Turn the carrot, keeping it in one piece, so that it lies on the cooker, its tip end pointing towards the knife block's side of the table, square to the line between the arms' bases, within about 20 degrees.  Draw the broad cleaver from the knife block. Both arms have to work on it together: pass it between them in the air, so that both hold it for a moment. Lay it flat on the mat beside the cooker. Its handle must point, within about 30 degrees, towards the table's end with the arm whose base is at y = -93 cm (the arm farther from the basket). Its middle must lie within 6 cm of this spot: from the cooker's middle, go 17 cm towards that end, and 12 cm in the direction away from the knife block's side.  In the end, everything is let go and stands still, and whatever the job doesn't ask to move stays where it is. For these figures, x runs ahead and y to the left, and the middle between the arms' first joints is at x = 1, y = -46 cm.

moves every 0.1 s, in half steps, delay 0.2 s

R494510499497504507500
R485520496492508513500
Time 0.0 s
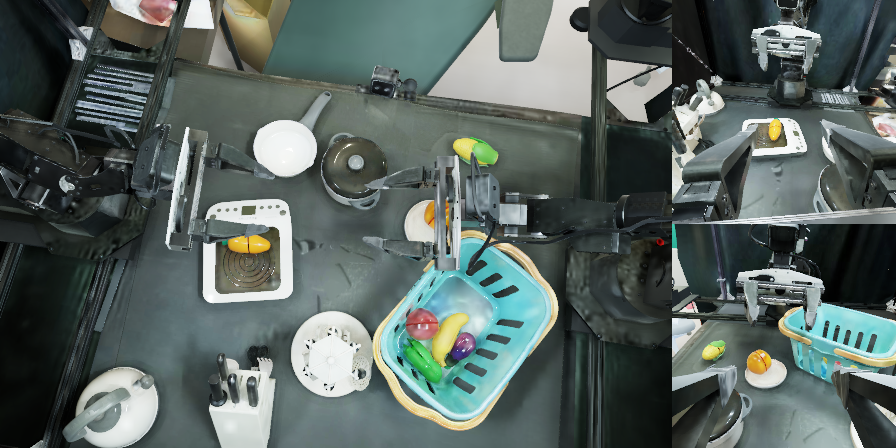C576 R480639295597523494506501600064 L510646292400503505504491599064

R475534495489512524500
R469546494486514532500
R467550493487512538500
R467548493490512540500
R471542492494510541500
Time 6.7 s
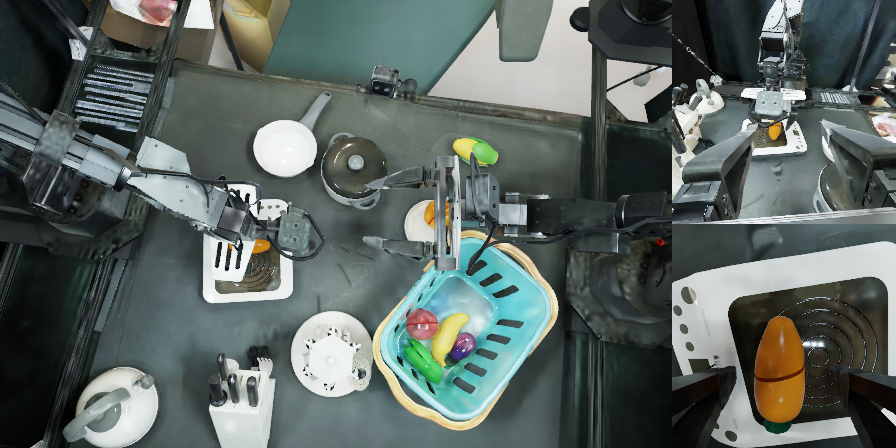C576 R463687290502600501509499600064 L510646293400503505504491599064

R487512506
R487512506
R487512506
R487512506
R487512506
R486512504
R487512506
R491508505
R493508505
R492508503
R492506503
R492506503
R492506503
R492506503
R492506503
R493506505
R492506503
R494504503
R492506503
R494506503
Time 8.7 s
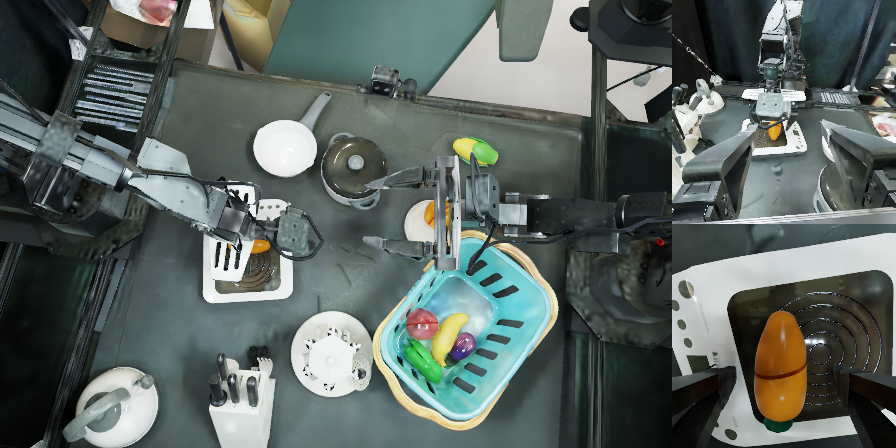C576 R462688291500600501509499600064 L510646293400503505504491599064

R494506503
R494506503
R494504503
R494504503
R494504503
R494504503
R494504503
R494504503500498502460
R494504503500498502460
R494504503500500502460
R494504503500500502467
R494504503500500502468
R494506503500500502468
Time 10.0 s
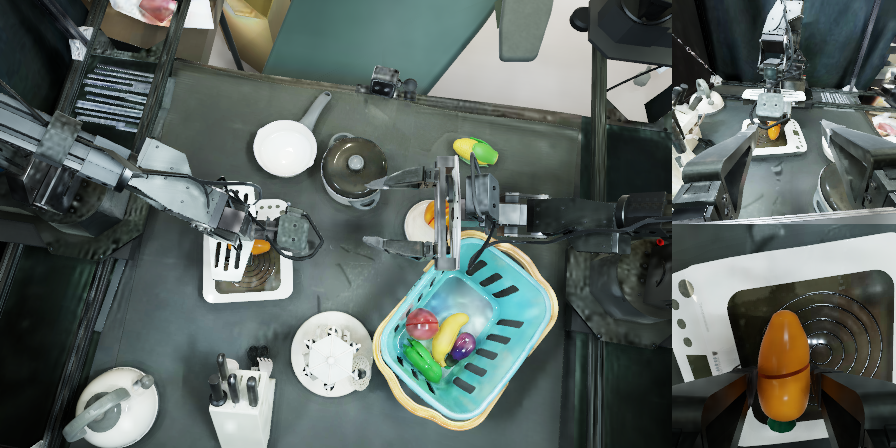C576 R462688291500600501508499600033 L510646293400503505504491599064

R494506503
R494504503
R496504501
R494504501
R494504503
R494504503
R494504503
R494506503
R494504503
R494504503
R494504503
R494504503
R494504503
R494490501
R496476501
R499468496500508502490
R509464491500516498490
R512472486497528496490
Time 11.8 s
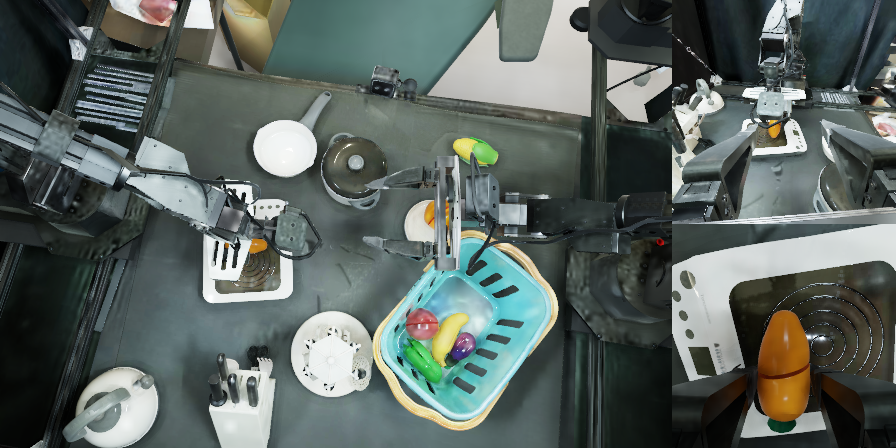C576 R461687291498600502509498600033 L510646293400503505504491599064

R514476484497536496490
R510484488497564496490
R509488491497590496490
R505492493500602498490
R507492495498604498490
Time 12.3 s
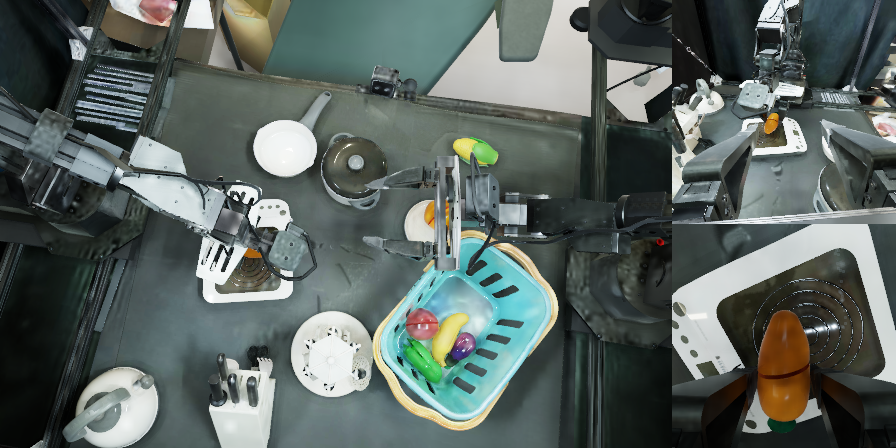C576 R462684289499600502548499588033 L510646293400503505504491599064

R505492495498606498490
R507490495498604498490
R505492495498604498490
R505492495497604496490
R505502495497572496490
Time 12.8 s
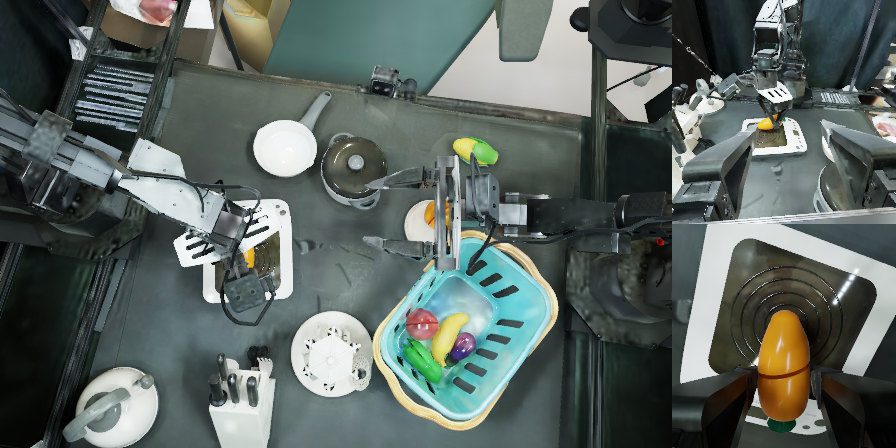C576 R462684289499600502598501522033 L510646293400503505504491599064

R503512495498540498490
R497518496500522500490
R494518499500512502490
R496516499
R494520499
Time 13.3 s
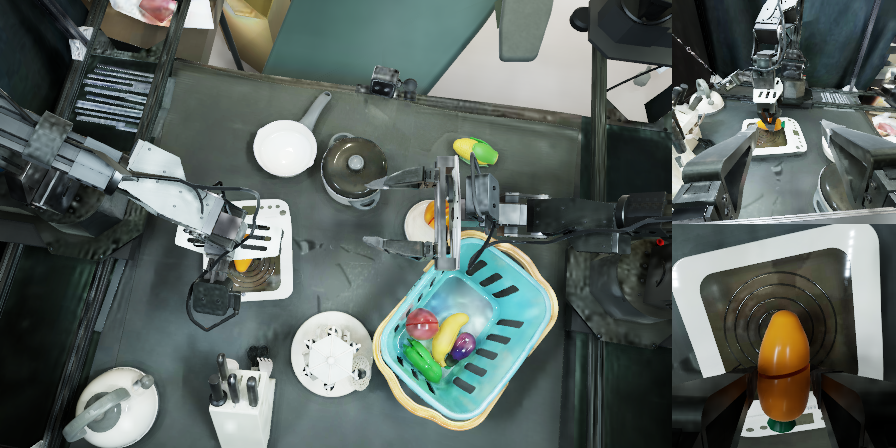C576 R463685288502600501599498486033 L510646293400503505504491599064

R494522499
R494522499
R494518499
R492512501
R492508501
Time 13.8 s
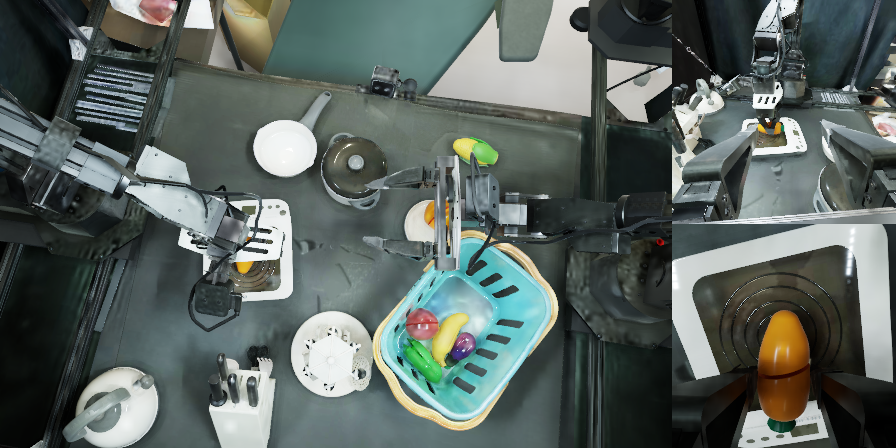C576 R463688288502600501599498486033 L510646293400503505504491599064

R494506501
R492506501
R494504501
R494504501
R494504501
R492504501
R492504501
R494504499
R494504501
R494504501
R494504501
R492504501500500502531 L500500500500500500487
R494504501500500502531 L500500500500500500487
R494504501500500502526 L500500500500500500493
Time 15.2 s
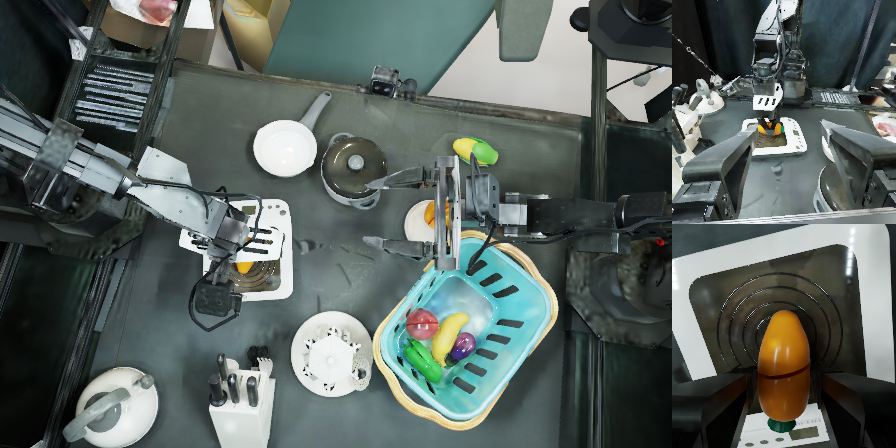C576 R463688288502600501599498486037 L510646293400503505504491599059

R494504499498500502508
R494504499
R494504501
R494504499
R494504501
R494504499
R492480501 L486494484497502492500
R494452499 L471488468494504485500
R498426500499504492500 L456476444489502477500
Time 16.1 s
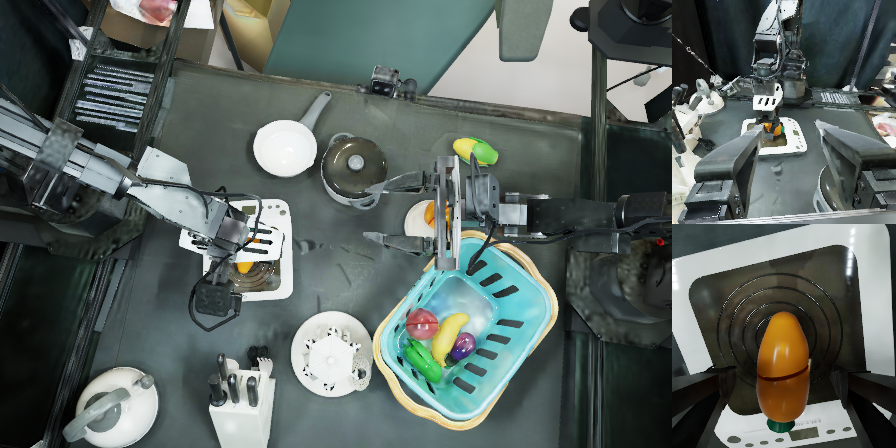C576 R463688288501600501599499486063 L510648293400506506506492599052

R506412501499506480500 L448466431484500476500
R506426501497506480500 L455466442487500480500
R507426507498508472500 L456466444483500478500
R508422515497510464500 L451462442478500475500
R504442512498508472500 L463466453483500482500
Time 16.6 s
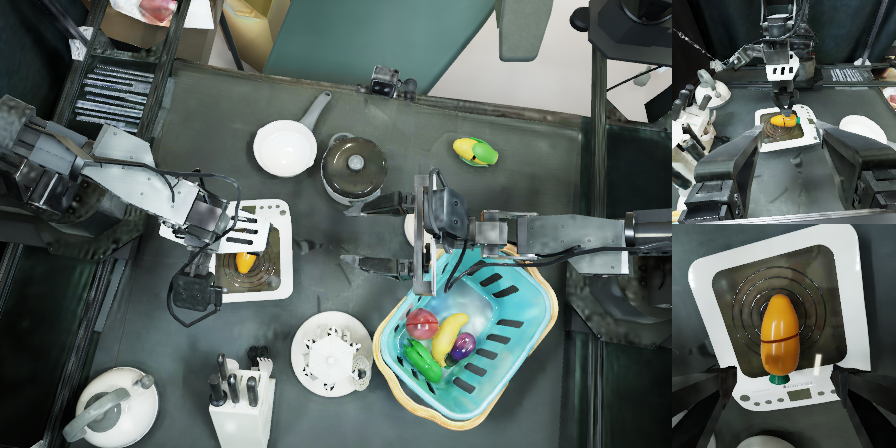C576 R463673290512599501598488483063 L501645283404526507508502600052

R499450520500508472500 L464470449481498482500
R499444533499508468500 L460474449478498477500
R500456526499506476500 L465476456484496484500
R501458536498506474500 L467478452481494482500
R502454544499508468500 L462476449477494479500
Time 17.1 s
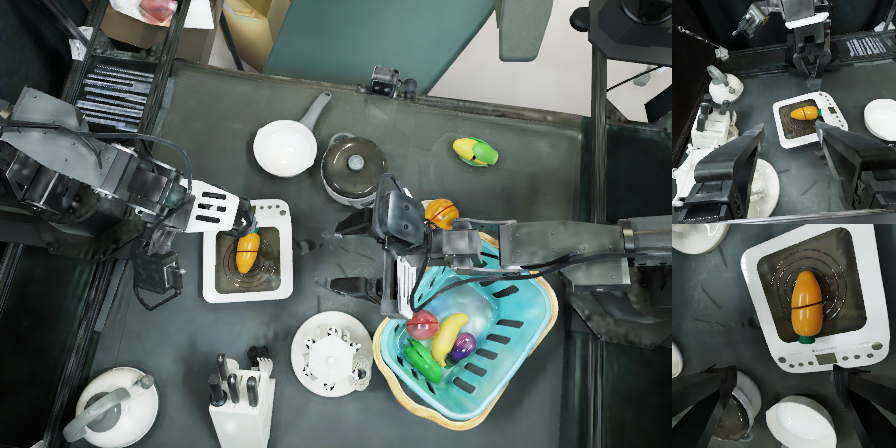C576 R464659294536593498591465477063 L494642274410543502510515598052

R501464538498504474500 L469476456481494482500
R500462540498502474500 L471478452481492482500
R500456544498506470500 L468482446479490479500
R501466536499504476500 L473484455484492484500
R502464540496502474500 L475486451483490482500
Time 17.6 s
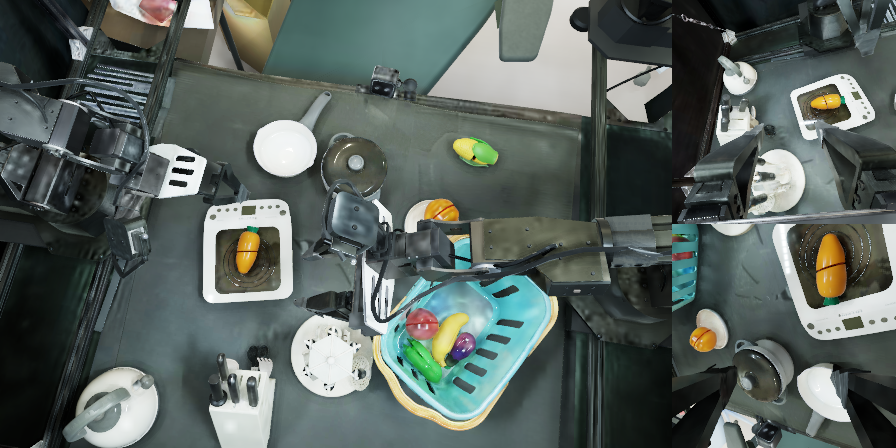C576 R464648303556583495578445470063 L487642267419558492511529595052

R502458542496506470500 L472488447479488479500
R504468540495502477500 L480486456482490484500
R504464542492500475500 L480488456482488484500
R504456540494506471500 L477490455479486483500
R503466538492500475500 L481490464484488486500
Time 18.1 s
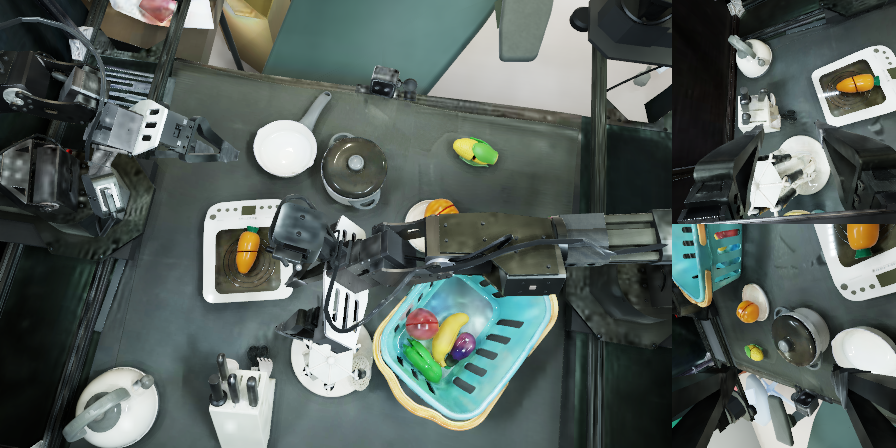C576 R464639311572569491563431464063 L483643259430568478511540591052

R503486520490496489500 L481490466484486484500
R504502497492500497500 L479494465481482481500
R503508495494500501500 L484492474486486488500
R504508499494498503500 L486490476486486490500
R504506499 L486490476484486490500
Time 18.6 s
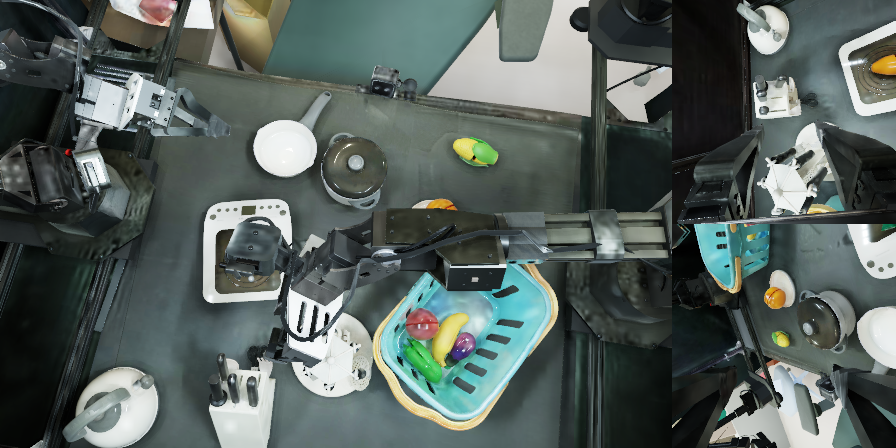C576 R464634316579560490554423465063 L480648251445574462510551585052

R504508499494498503500 L486492474484484488500
R504506499 L490484483489488495500
R504508499 L492480487492490499500
R504508499 L492480485492490499500
R504506499 L492484485492490499500
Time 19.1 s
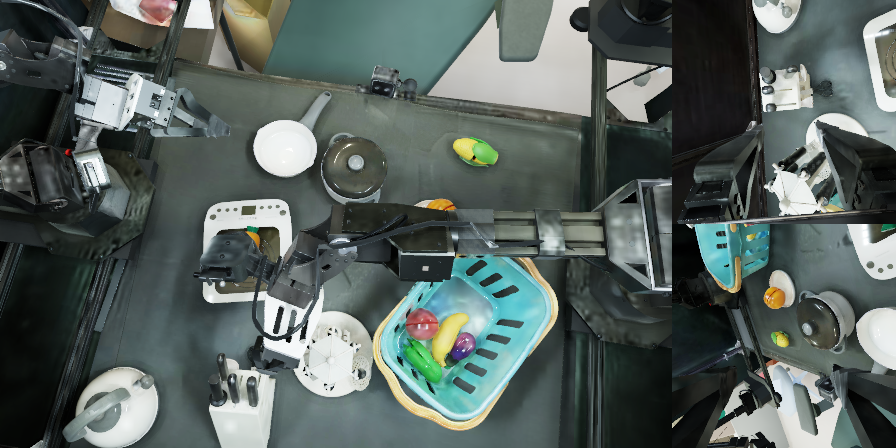C576 R464634316579560490554423465063 L478651247456575451509558581052

R504508499 L492484485492488499500
R504506499 L492482485492488499500
R504506499 L492478487492490499500
R504506499 L495476493494492503500
R504508499 L495472497497496505500
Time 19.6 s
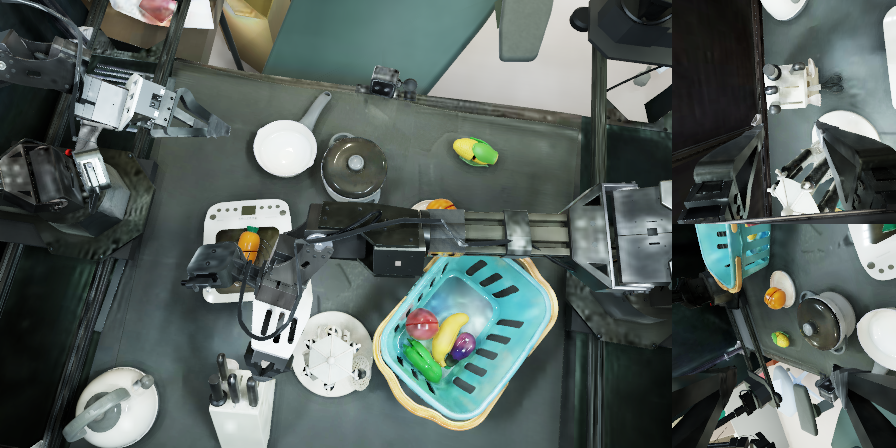C576 R464634316579560490554423465063 L477653244464575444508562578052

R504506499 L496470499499498506500
R504506499 L496470499499498506500
R504508499 L498470498499498506500
R504508499 L498472498499498506500
R504506499 L498470500499498506500
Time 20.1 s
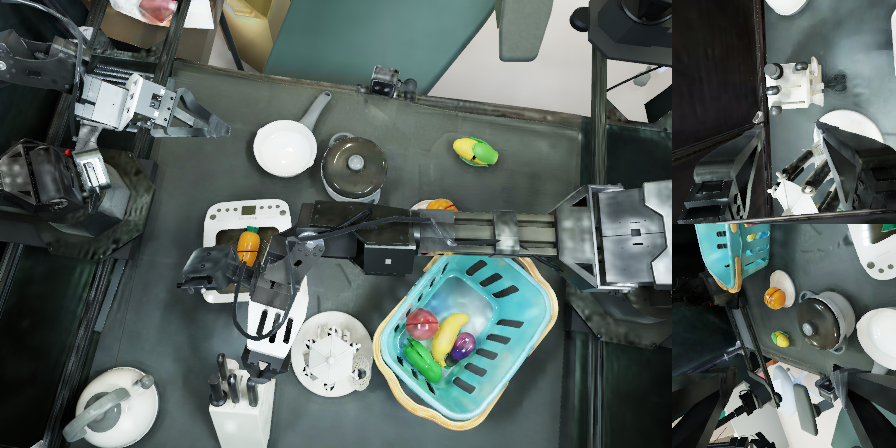C576 R464634316579560490554423465063 L477653243466574443507563577052

R504506499 L498470498499498506500
R504508499 L498470498499498508500
R504506499 L498470498499498508500
R504506499 L498470498499498508500
R504506499 L498472498499498506500
R504506499 L500474498
R504506499 L500472498499498506500
R504506499 L494476485499498508500
R504506499 L488482471499500510500
R504506499 L485492464499500508500
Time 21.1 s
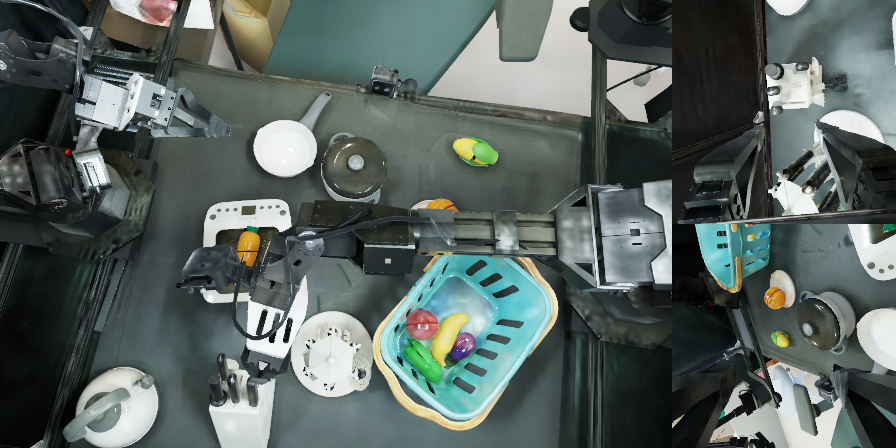C576 R464634316579560490554423466063 L476653243465574442507563577052

R502508500 L488498459499496506500
R502508500 L492498461499496506500
R504506499 L491488467499496508500
R504506499 L492482475499498508500
R504506497 L495484477499496506500
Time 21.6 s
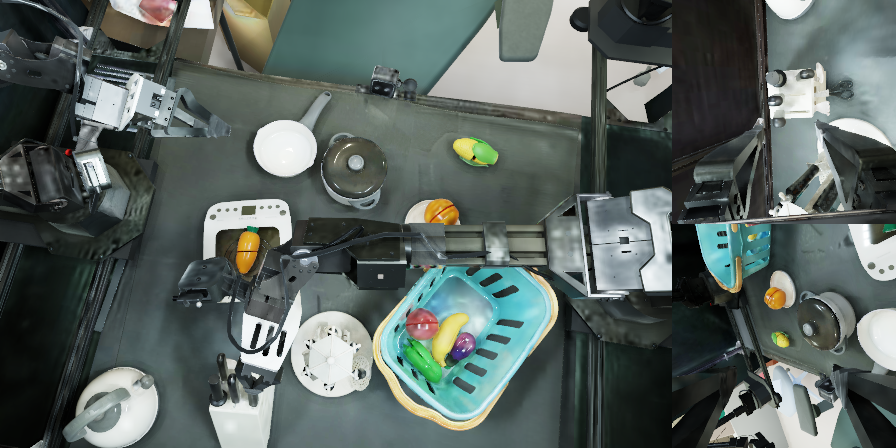C576 R464634316579560490554423466063 L473657239463573443507563577052

R504506499 L497484476499496506500
R504508499 L494484475499496506500
R504506499 L492482473499496506500
R502508502 L496480474499496506500
R502506500 L497472480499496508500
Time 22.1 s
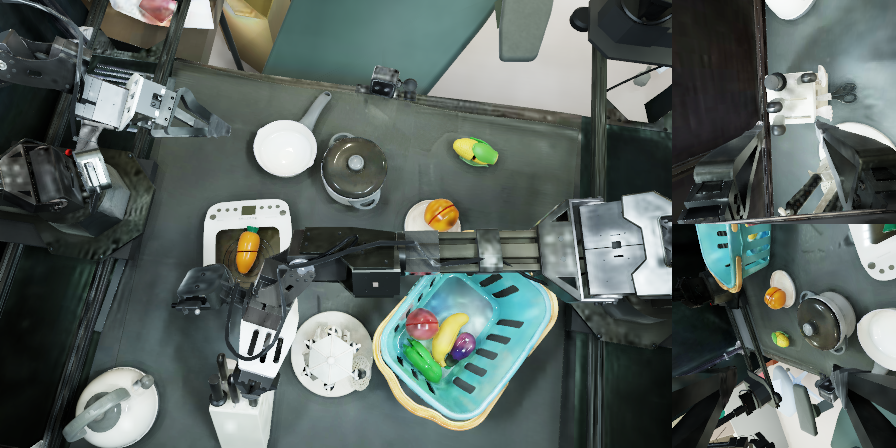C576 R464634316579560490554423466063 L472660237463573443507563577052

R502508500 L498470484499496508500
R504506499 L500470484499496506500
R502506500 L500470484499496506500
R504506499 L500470484499496506500
R502508500 L500468484499496506500
R502506500 L500470484499496506500
R502508500 L500474488499498506500
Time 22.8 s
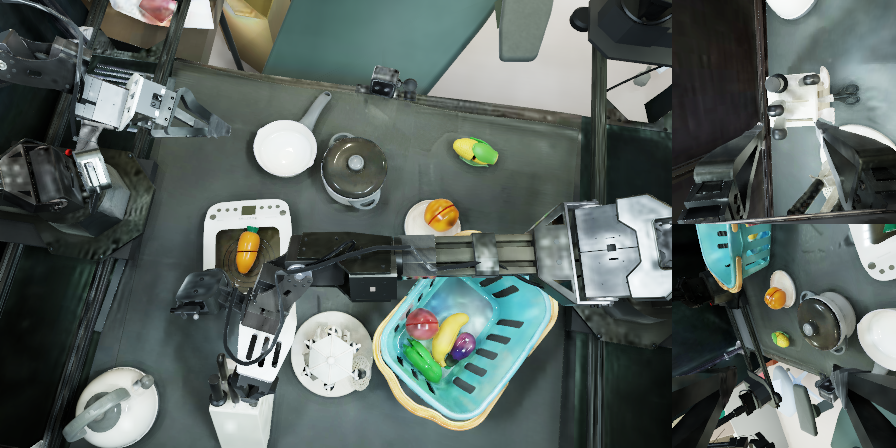C576 R464634316579560490554423466063 L472660237463573443506564577052

R502506500 L500476488
R502506500 L501476490
R504506499 L503476490
R502506500 L503476490
R502508500 L503476492
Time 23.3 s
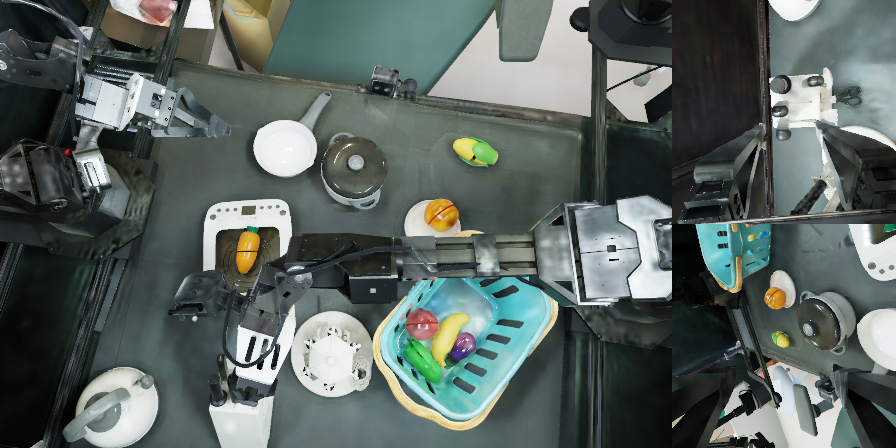C576 R464634316579560490554423466063 L471660236462573443506564577052

R502508500 L503476490
R504506499 L503478492
R502508500 L503476490
R502506500 L503476490
R502506500 L503478492
R504506499 L503478492
R504506499 L504476485499498504460
R504506501 L505476479499498504460
R502506500 L507474479499496504462
R502508500 L508476483501496504481
R502508500 L506476487501498504486
R502506500 L505476489501498504486
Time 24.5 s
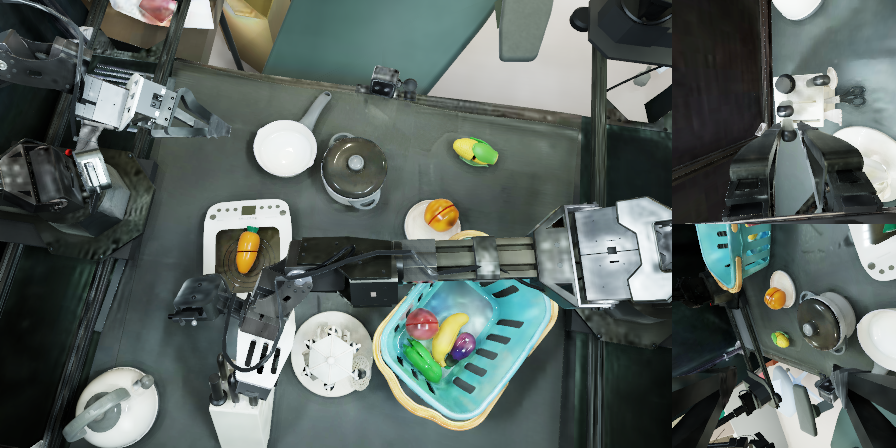C576 R464634316579560490554423466063 L471659235462572442506564577015

R502506500 L506478487501498504486
R502508500 L505476489
R502506500 L505476489
R502506500 L506476489
R502506500 L506476489
R502506500 L506476489
R502506500 L506476489
R502506500 L506476489
R502506500 L503476490
R502506500 L503478490
R502506502 L503478492
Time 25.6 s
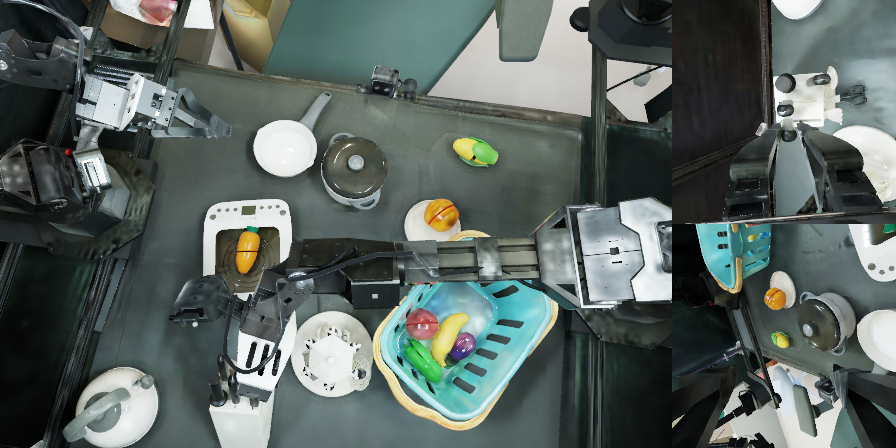C576 R464634316579560490554423466063 L472659235462573443506564577015

R502506500 L503478490
R502506500 L503478492
R502506500 L505478489
R502504500 L502470500
R502504500 L504464512
R502504500 L503450518
R502504502 L498438527
R502504500 L495426537499502506490
R502504500 L496420541499502508490
R502504500 L498412545499502508490
R502504502 L499406547499502508490
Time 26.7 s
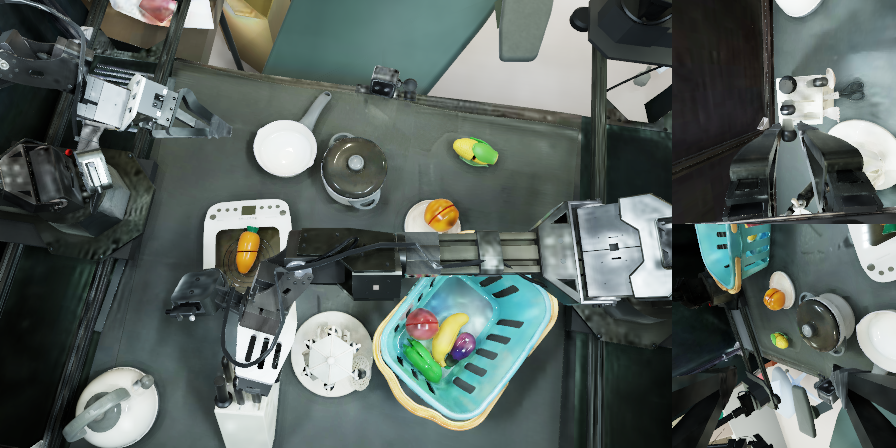C576 R464634316579561490555423466063 L473654238464573442506564577015

L501402552499502510490
L504398556500502512490
L504418544500502512490
L515422546499502520490
L526422551496502529490
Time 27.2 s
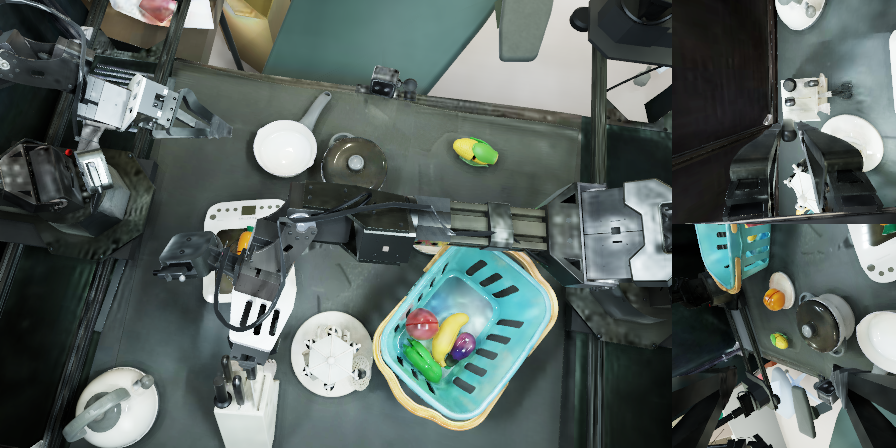C576 R464635316579561489555423467063 L473641247462572442505564577015

L530422554494502531490
L534440568494504529490
L539460573494504529490
L543468577494504531490
L530474554495504521490
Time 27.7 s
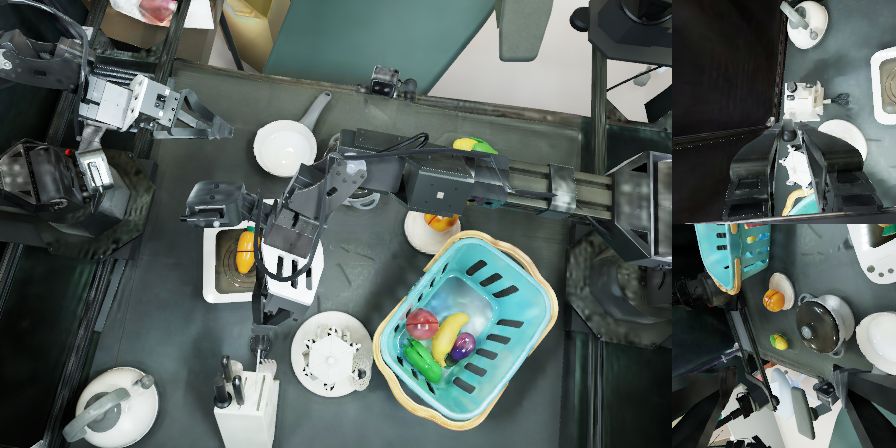C576 R464635316579561489555423467063 L480631258450562440492566575015

R511498494504504499500 L530482552495504519490
R525498490508506499500 L534492556495500521490
R534492483512510498500 L540492569494502525490
R528484486508508497500 L529490560495504519490
R540480484511510494500 L529494560495504519490
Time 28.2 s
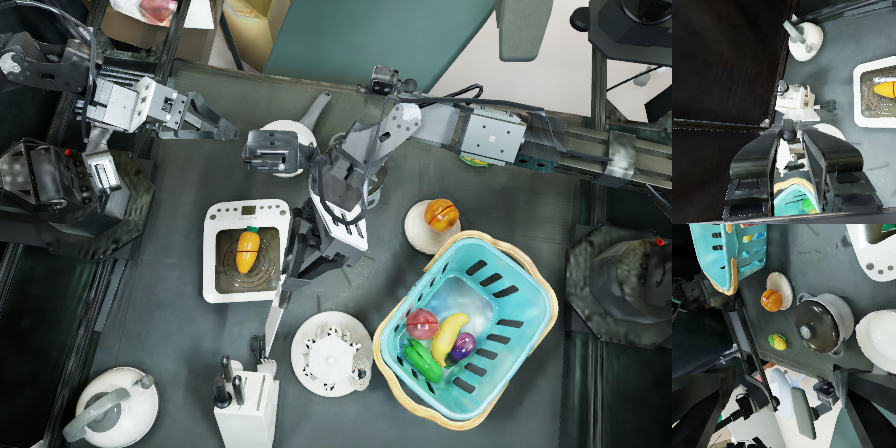C576 R467636315578562489555425463063 L488630270440552439482565574015

R554478482515512494500 L533496560495502521490
R566476470519516493500 L540498569493502523490
R549476477515512494500 L529492559494504517490
R549476479515512494500 L529492559494502515490
R556474480517512493500 L533494558495500519490
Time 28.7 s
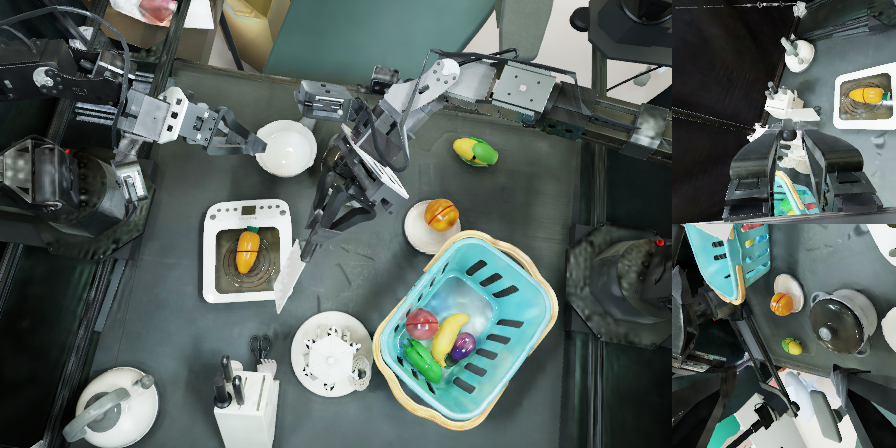C576 R477635311577563489550429451063 L494631284432542440475564573015

R563474475519516493500 L536498566495500519490
R547474477513512492500 L529496559494502515490
R540474482511510492500 L523492549496502513490
R538472482511510492500 L518496540497500510490
R536472483511510492500 L516500538495500509490
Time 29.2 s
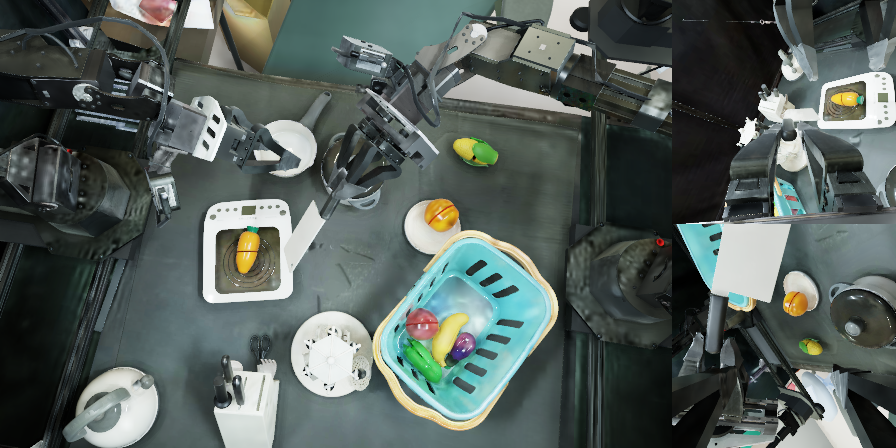C576 R487634308577563489546434440063 L500631296428534439468562572015

R530474484511508492500 L513502536495500505490
R524474486509508493500 L511502533497500505490
R520472487507506493500 L508502527
R519474489505506493500 L505500523497500507490
R517474490505506493500 L505498523497500507490
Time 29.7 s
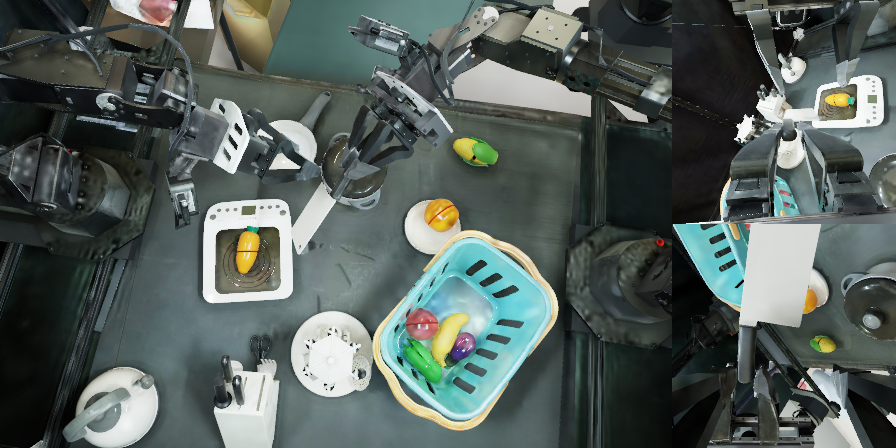C576 R493633306577563490542438434063 L503632301427531439466561571015

R516474488505506493500 L505498523497500507490
R516474488505506493500 L505496523
R510474488503504492500 L503496520
R507476491503504492500 L500494514
R505476493501502494500 L499496508
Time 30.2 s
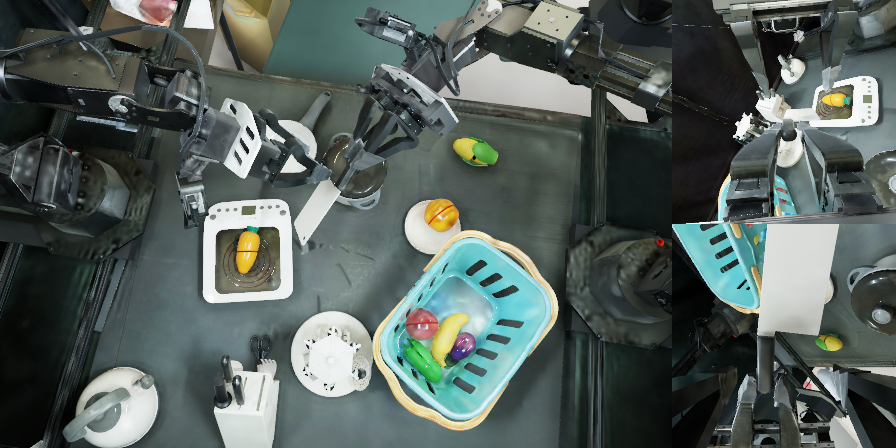C576 R496633305577563489540440431063 L505632305427529438465562571015

R503478493501502494500 L497496508
R501476494501502494500 L497496508
R501478494501502494500 L497496510
R501476494501502494500 L497494507
R501478494501502494500 L499494508
R501476492501502494500 L499494506
R501478492501502494500 L499496508
R501476494499502494500 L499496508
R501478494499502494500 L499494506
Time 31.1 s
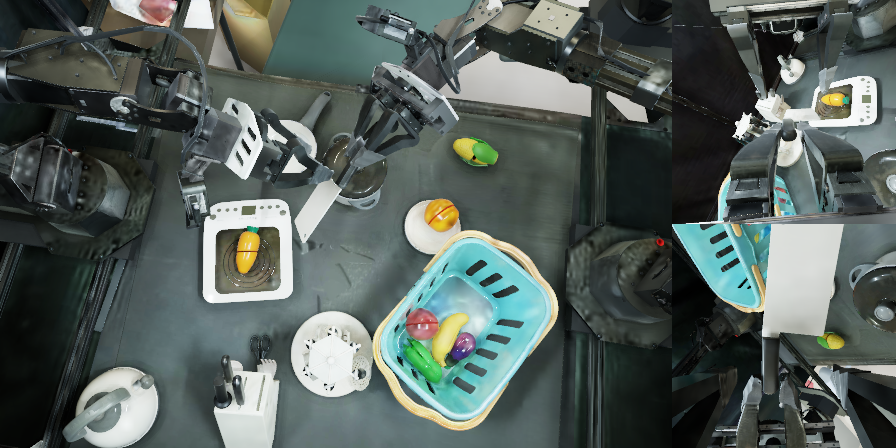C576 R496633305577563489540440430063 L505632305427529438465562571015

R501476496499502494500 L499492508
R501478496501502494500 L499496508
R501478496501500494500 L499496508
R501478496501500494500 L497494508
R501478496501500494500 L497494508
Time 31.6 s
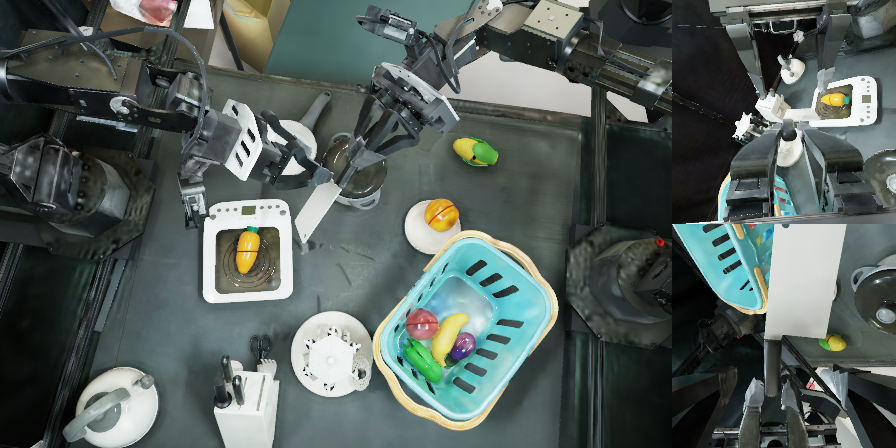C576 R496633304577563489539440430063 L505632305427529438465561571015

R501478494499502494500 L497494508
R501478496499502494500 L499494506
R501478494499502494500 L499494506
R501478496501500494500 L499496508
R501478496501500494500 L499496508
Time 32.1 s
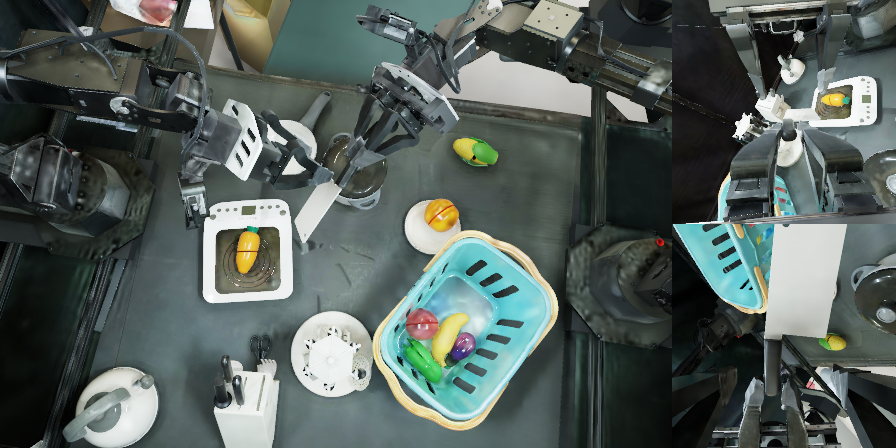C576 R496632304577563489539440431063 L505632305427529438465561571015

R501478496501500494500 L499496508
R501478494499502494500 L499494506
R501478494499502494500 L499496508
R501478494501502494500 L497496507
R501478494501502494500 L497496507
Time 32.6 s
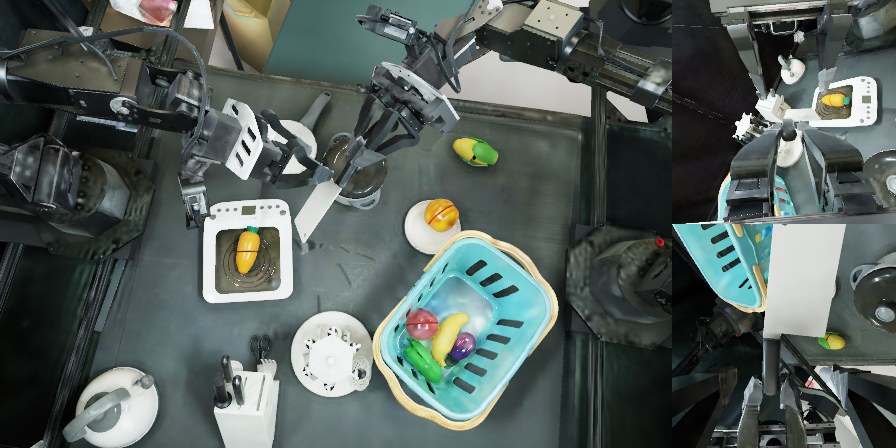C576 R496632304577563489539440431063 L505632305426528438464561570015

R501478496 L499494504
R501478496 L499494504
R513482494501502494486 L499494506
R527486492501502494486 L499494504
R535488493501502494492 L499494504
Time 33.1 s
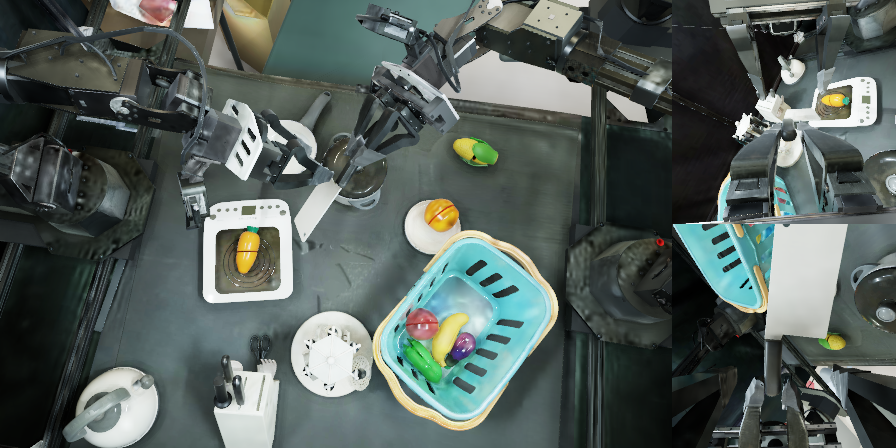C576 R497633304577563489540440431058 L505632305426528438464561570015

R531488491501502494500 L499498506
R527486490499502492500 L499498504
R521486489501502492500
R515482490501502494500
R515480490501502494500
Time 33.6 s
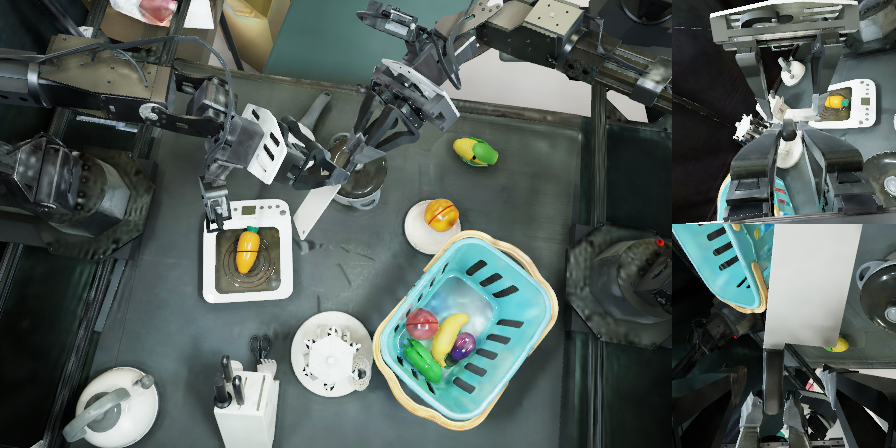C576 R502636304577563489540440431050 L505631306426527438464561570015

R515480490499502494500
R515480490499502492500
R517482490499502492500
R513480490501502492500
R507478491501502494500
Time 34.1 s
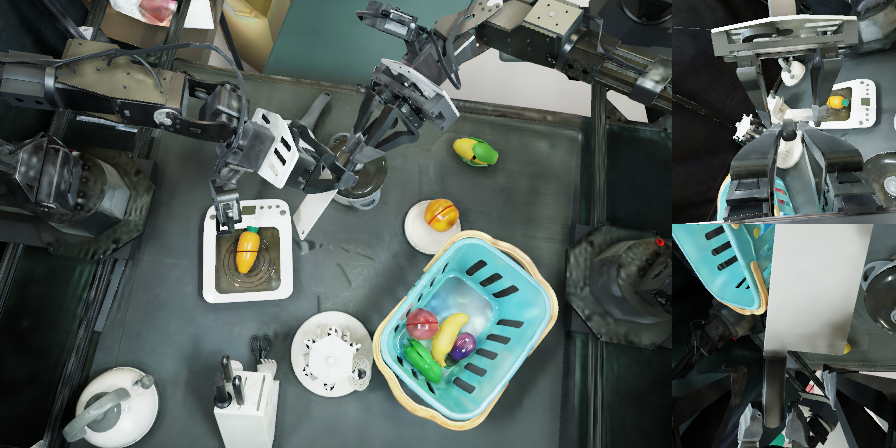C576 R505638304576563489540440431050 L505631306426527438464561570015

R505474493501502494500
R503474493501502494500
R501474492499502494500
R503474492499502492500
R501474492501502494500
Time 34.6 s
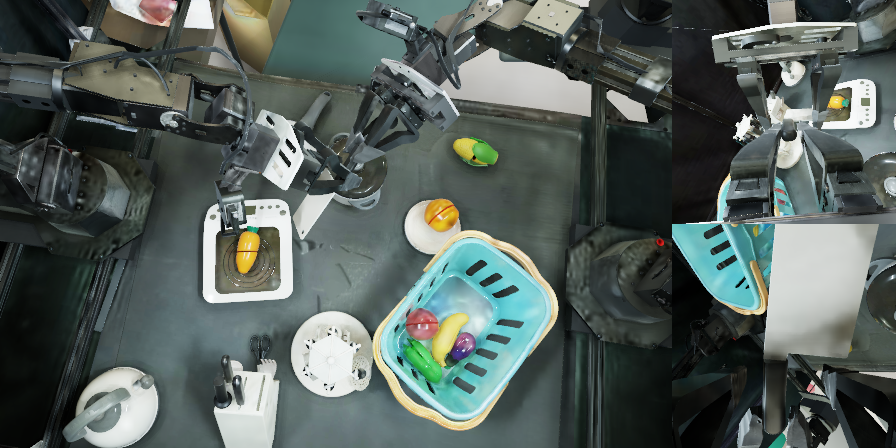C576 R505638304576564489540440431050 L504631306426527438464561570015

R503474493501502494500
R501474494501502494500
R501474492499502492500
R501474492499502494500
R501472494501502494500
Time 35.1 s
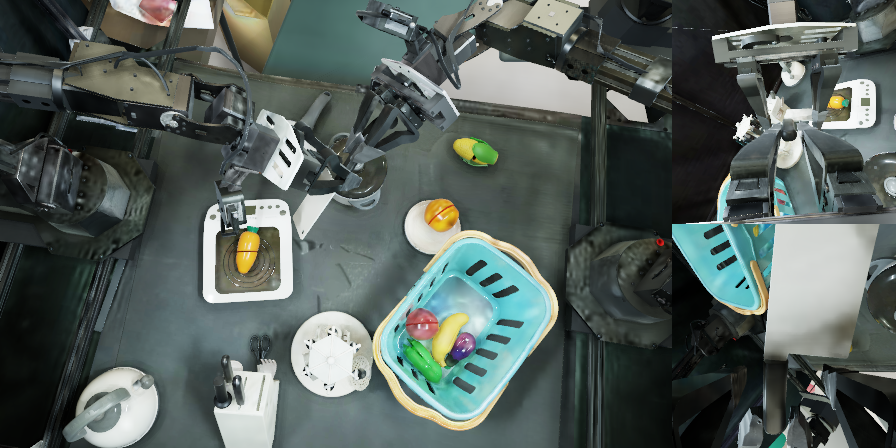C576 R506638304577563489540440431050 L504631306426527438464561570015

R501476494501502494500
R503474495501500492500
R501474494501502492500
R501474494501502494500
R501476492
